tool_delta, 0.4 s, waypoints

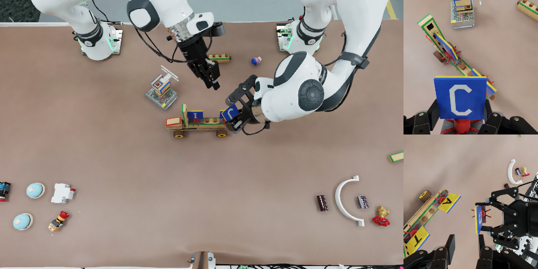R 22 688 431, 42 79 -45, 58 -61 -53, 36. L 100 785 354, -38 89 25, 69 9 72, 61. Camera 1038, -2 94 35, 100 2 0

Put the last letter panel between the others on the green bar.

R497509505496498495499 L537494489501513499459
